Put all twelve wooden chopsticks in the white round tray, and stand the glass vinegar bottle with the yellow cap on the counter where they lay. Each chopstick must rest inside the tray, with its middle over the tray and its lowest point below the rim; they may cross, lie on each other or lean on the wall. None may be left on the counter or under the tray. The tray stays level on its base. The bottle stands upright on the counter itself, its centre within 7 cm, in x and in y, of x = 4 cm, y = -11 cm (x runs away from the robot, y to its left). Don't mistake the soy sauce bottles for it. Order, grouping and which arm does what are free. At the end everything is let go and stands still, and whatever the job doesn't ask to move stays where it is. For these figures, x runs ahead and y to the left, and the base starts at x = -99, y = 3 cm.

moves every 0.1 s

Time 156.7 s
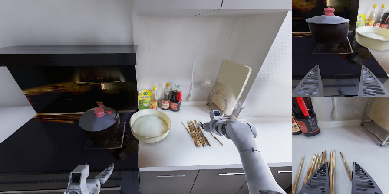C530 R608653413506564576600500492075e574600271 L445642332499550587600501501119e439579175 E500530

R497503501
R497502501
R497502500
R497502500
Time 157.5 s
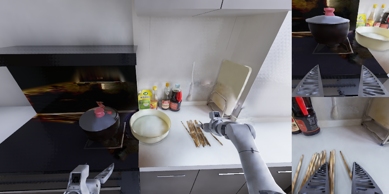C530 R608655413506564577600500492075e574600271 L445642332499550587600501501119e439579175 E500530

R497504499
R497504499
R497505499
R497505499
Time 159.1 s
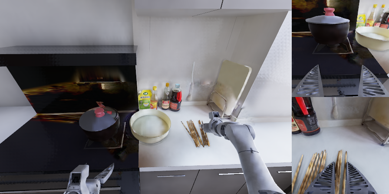C530 R607655413506564577600500493033e573600271 L445642332499550587600501501119e439579175 E500530

R500502500500500500495
R500502499500500500495
R499502499
R499502499
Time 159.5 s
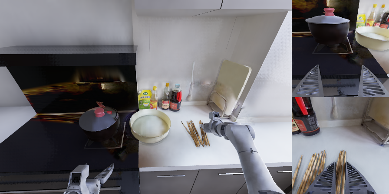C530 R608655414506564577600500493028e573600271 L445642332499550587600501501119e439579175 E500530

R499502499
R499502499
R499502499
R499502499
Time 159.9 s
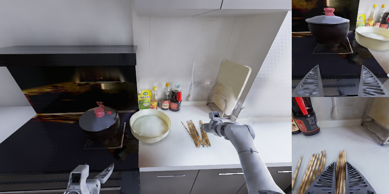C530 R608655414506563577600500493028e573600271 L445642332499550587600501501119e439579175 E500530

R499502499
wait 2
R499502499
R499502499
hold
R500501499500500500495
R500501499500500500495
R499502499499500500494
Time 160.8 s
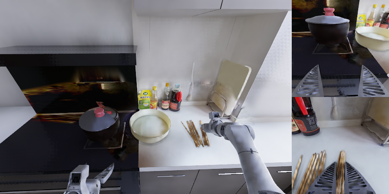C530 R608655414506563577600500493023e573601271 L445642332499550587600501501119e439579175 E500530

R499502499499500500494
R499501499500500500495
R500501499500500500494
R500501499500500500494
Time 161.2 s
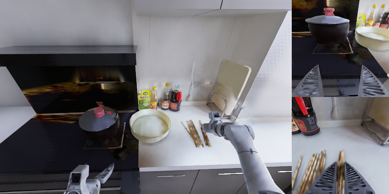C530 R607655414506563577600500493020e573601271 L445642332499550587600501501119e439579175 E500530

R500501499499500500495
R500501499499500500495
R500493499499500500507
R500484499499499500500
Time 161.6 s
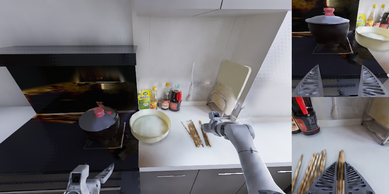C530 R607655413506565576600500493019e573601271 L445642332499550587600501501119e439579175 E500530

R486472500502499500500
R471463502505499500500
R461464500506500500500
R462466498506500500500
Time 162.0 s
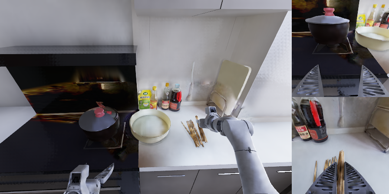C530 R596642413505560580600500494020e568602269 L445642332499550587600501501119e439579175 E500530

R463467498506500500500
R464467498506500499500
R478479499504501499500
R494492499
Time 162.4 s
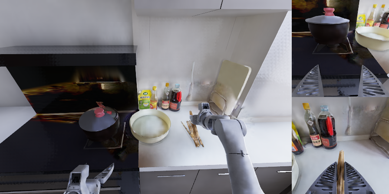C530 R584632413505555583600500494020e561603265 L445642332499550587600501501119e439579175 E500530

R503498499
R503498500
R504498500
R504498500
R503498500
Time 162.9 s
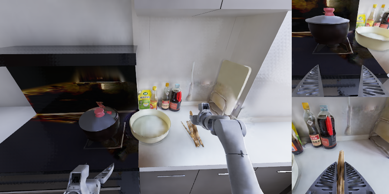C530 R584632412505555583600500493020e561603265 L445642332499550587600501501119e439579175 E500530

R502498500
R502499500
R501499500
hold
R495496503501499500500e502499501
R479488511502496501500e503498505
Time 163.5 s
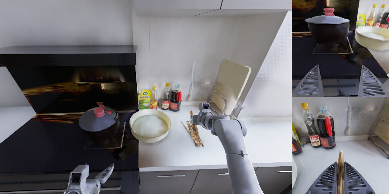C530 R585632412506555583600499493020e561603265 L445642332499550587600501501119e439579175 E500530

R454477522505492501500e503496510
R434466531507489501500e504494515
R418461532508486502500e505492519
R409458529508485502500e507490522
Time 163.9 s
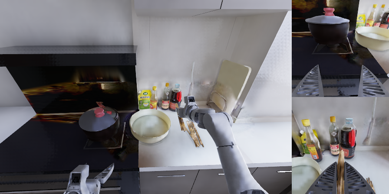C530 R555620423490548587599502511020e563601271 L445642332499550587600501501119e439579175 E500530

R404460522507485501500e509489524
R405466514505485501500e510487525
R412476506503487501500e512486525
R422487499501489500500e513485524
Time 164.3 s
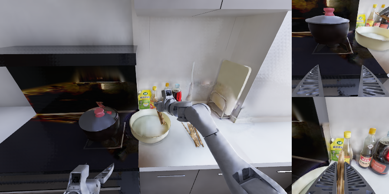C530 R515612425471544585595503531020e566597279 L445642332499550587600501501119e439579175 E500530

R436499493499491498500e514485522
R452509491497493497500e515484521
R468518490495495497500e515485519
R483522492495498496500e515485517
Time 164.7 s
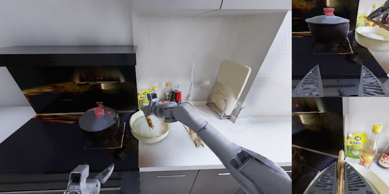C530 R496619419465550579592502540020e572592286 L445642332499550587600501501119e439579175 E500530

R494523493495500496500e514487514
R502520495495501496500e512488512
R506515498496502497500e509491509
R505508500e506494505
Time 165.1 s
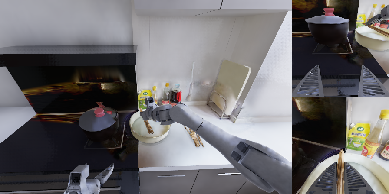C530 R495628416468557576592500539020e575588290 L445642332499550587600501501119e439579175 E500530

R503502501e503497502
hold
hold
hold
R498499500
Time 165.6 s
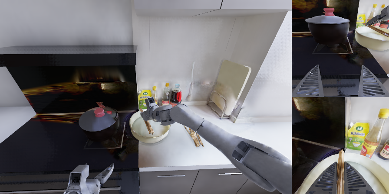C530 R496628417469557576592500539020e576588290 L445642332499550587600501501119e439579175 E500530

hold
hold
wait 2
R502505498
R504509496
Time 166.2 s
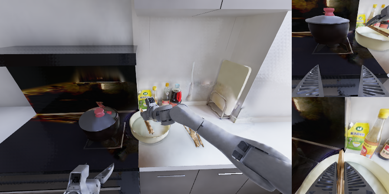C530 R496629417468557576592500538020e577588290 L445642332499550587600501501119e439579175 E500530

R504514496
R503515496
R503516497
R503516498
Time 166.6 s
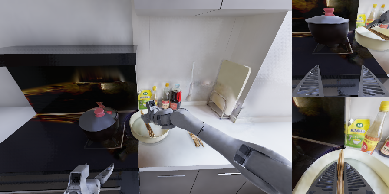C530 R497634416468557576592500539019e578589288 L445642332499550587600501501119e439579175 E500530

R502516499
R501516499
R500516499
R500516499
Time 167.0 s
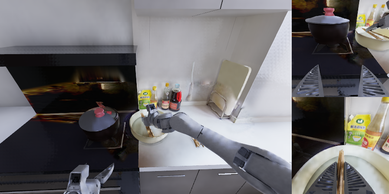C530 R498639416469557576592500538020e577590287 L445642332499550587600501501119e439579175 E500530

R500516499
R500515498
R499510498499500500519
R499505498499500500519
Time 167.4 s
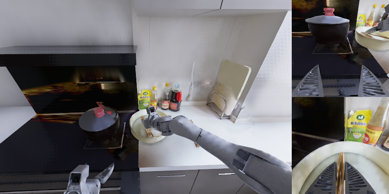C530 R498644416469557576592500538030e577591286 L445642332499550587600501501119e439579175 E500530

R499502499499499500513
hold
hold
hold
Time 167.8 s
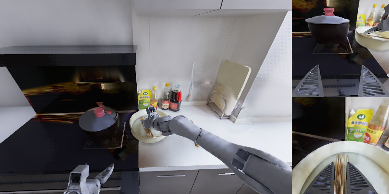C530 R497644416468558575592500539037e576591286 L445642332499550587600501501119e439579175 E500530

hold
R505480498
R510460497501500500500
R525456494503500500500
R537465488503500500500
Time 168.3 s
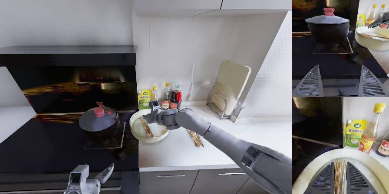C530 R503630414467556576592501539037e584589286 L445642332499550587600501501119e439579175 E500530

R545473484503501500495
R545475483502501500496
R544476483502500500494
R544475483502500500500
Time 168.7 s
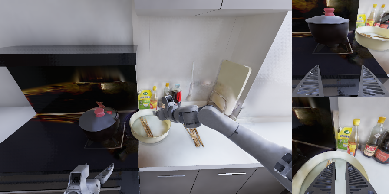C530 R520617408467552579592501539030e599586279 L445642332499550587600501501119e439579175 E500530

R543476482502500500494
R543476483502500500494
R526488489
R510499495
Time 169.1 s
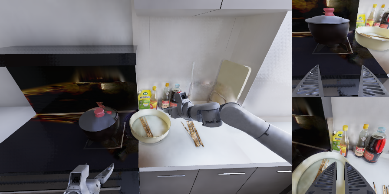C530 R533610404467551580592500538024e611581273 L445642332499550587600501501119e439579175 E500530

R500502497
R499500498
hold
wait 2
R508506499500502500500e502501494
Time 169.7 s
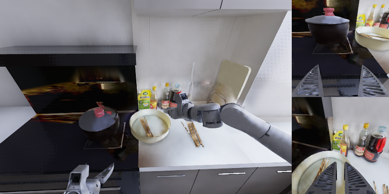C530 R533610403467551580592500538024e612581271 L445642332499550587600501501119e439579175 E500530

R530524495497507501500e509502482
R559548488494513501500e516501467
R584567478492518500500e522498454
R598576466490521499500e525492448
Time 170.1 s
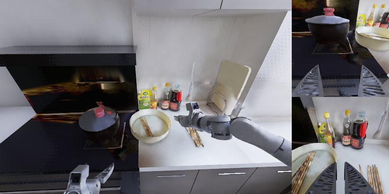C530 R557627398481555581598504520024e618581259 L445642332499550587600501501119e439579175 E500530

R601574457490521497500e524486450
R593563454492519496500e521483456
R574548458493514495500e516483466
R547531470495509496500e510488480
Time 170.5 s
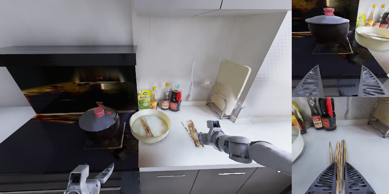C530 R587646385500563578600502498024e625576245 L445642332499550587600501501119e439579175 E500530

R521515486498504498500e504494491
R507505496
R503502499
R502502499
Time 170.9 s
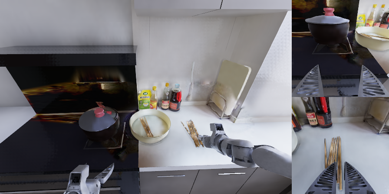C530 R592649382504564577600500495024e626574243 L445642332499550587600501501119e439579175 E500530

R501502499
R501501499
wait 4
R500501500
R500502500
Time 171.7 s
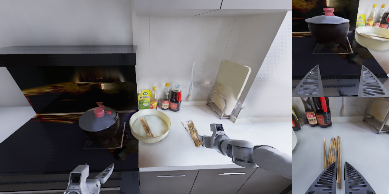C530 R593650382504564577600500495024e626574242 L445642332499550587600501501119e439579175 E500530

R499503500
R499502500
R499501500
R500501501e494509497
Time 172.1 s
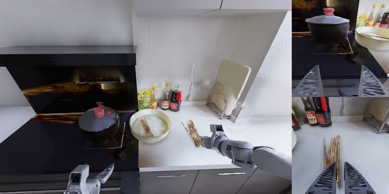C530 R593651382504564577600500495024e626575242 L445642332499550587600501501119e439579175 E500530

R500502500e493511497
R499505498498500500500
R499505498
hold
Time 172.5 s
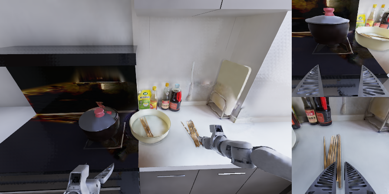C530 R593652381504565576600499495024e624577242 L445642332499550587600501501119e439579175 E500530

R500501501
R500502500
R500502500
R500502501e496506497
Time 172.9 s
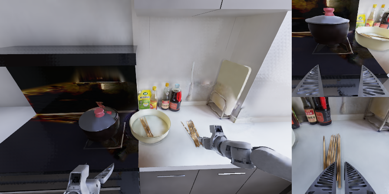C530 R593653382504565576600499495024e624578242 L445642332499550587600501501119e439579175 E500530

Re496506497
R499502500
R499502499
R500502500
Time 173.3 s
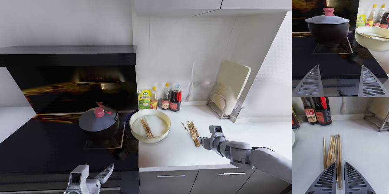C530 R592653382504565576600500495024e622580241 L445642332499550587600501501119e439579175 E500530

R500502500
R500503499
R499503500
R499503500
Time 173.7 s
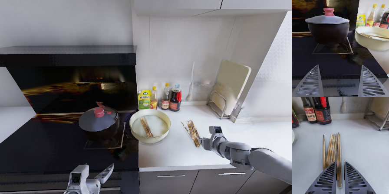C530 R593655381504565576600499495024e622580241 L445642332499550587600501501119e439579175 E500530

R499502500
R500501501
hold
hold
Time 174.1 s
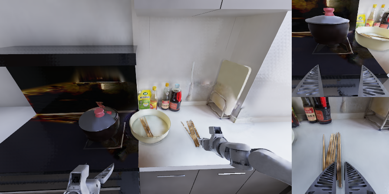C530 R593655381504565576600499495024e622580241 L445642332499550587600501501119e439579175 E500530

hold
R500499499
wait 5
R500499500501500501500
R500499500501500501495
R500500500501500500495
R500500501500500500493
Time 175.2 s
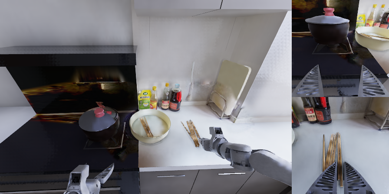C530 R593655381504564576600500495017e622580240 L445642332499550587600501501119e439579175 E500530

hold
hold
hold
hold
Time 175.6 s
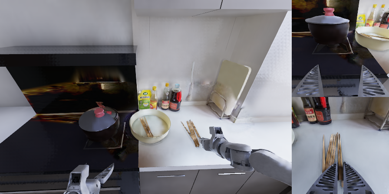C530 R593655381504564576600500495014e622580240 L445642332499550587600501501119e439579175 E500530

hold
R500500499500500500495
R500500499500500500495
R500500500500500500494
R500500500500500500495
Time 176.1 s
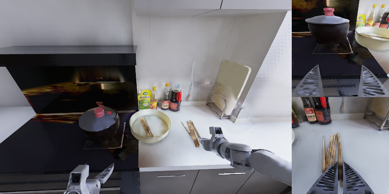C530 R593655381504564576600500495011e622580240 L445642332499550587600501501119e439579175 E500530

R500500499500500500495
R500500499500500500495
R500491500500500500505
R500482500
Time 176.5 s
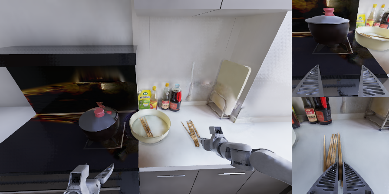C530 R592653381504565576600501495010e622580241 L445642332499550587600501501119e439579175 E500530

R486472505502498499500
R470470509504495499500
R461467513505494500500
R461466514505495500500
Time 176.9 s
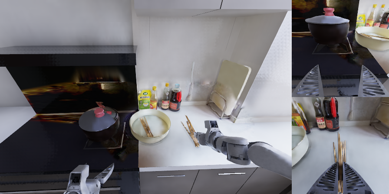C530 R581643384499562579600501501010e622579244 L445642332499550587600501501119e439579175 E500530

R461465515505495500500
R461464516506494500500
R462463516506494499500
R462464516506495499500
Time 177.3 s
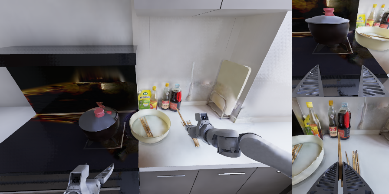C530 R565631389493557582600500508010e619582249 L445642332499550587600501501119e439579175 E500530

R477475512504497500500
R492487506
R501496502
R501497501
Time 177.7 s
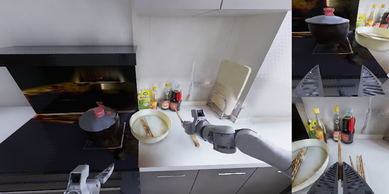C530 R561627390491555583599501510010e618584252 L445642332499550587600501501119e439579175 E500530

R501497501
R501497502
R501498501
R501498501
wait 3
R488500503500497500500e495504504
R459501508500488500500e484513513
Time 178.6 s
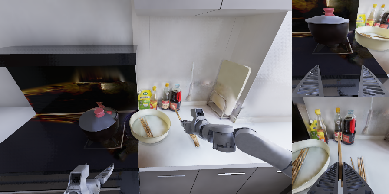C530 R557626392488555583599500514010e616585254 L445642332499550587600501501119e439579175 E500530

R427503510500479499500e470521524
R411504506498476499500e461523532
R414502501497477500500e461518533
R440499500498484500500e471510525
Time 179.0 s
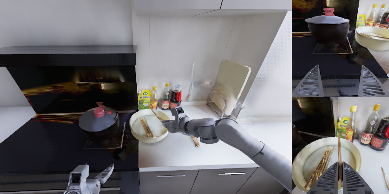C530 R527628393464557574590500543010e604592264 L445642332499550587600501501119e439579175 E500530

R473499500499493500500e486504512
R493499501
R499501500
hold
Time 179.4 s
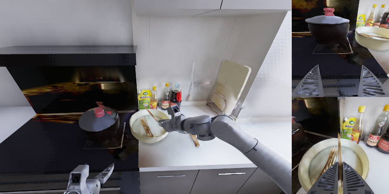C530 R522628393462557572588500547010e601593266 L445642332499550587600501501119e439579175 E500530

hold
R500507499
R499512498
R499514497
R500515497
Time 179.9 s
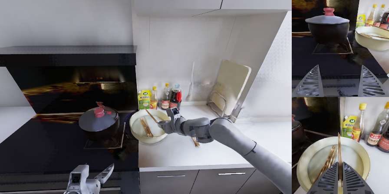C530 R522631393462557572588500547010e601593265 L445642332499550587600501501119e439579175 E500530

R500515498
R500516499
R500515499
R500515498
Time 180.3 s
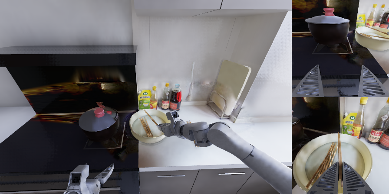C530 R522637393462558572588500547010e601594263 L445642332499550587600501501119e439579175 E500530

R499515498
R499515499501501500500
R499515499
R499515498
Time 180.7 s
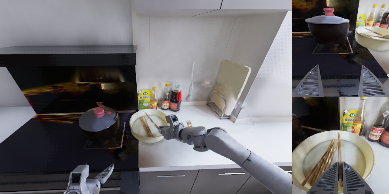C530 R522641393463557573589499546010e600595262 L445642332499550587600501501119e439579175 E500530

R500509498499500500519
R499504498499500500519
R499502499500499500514
hold
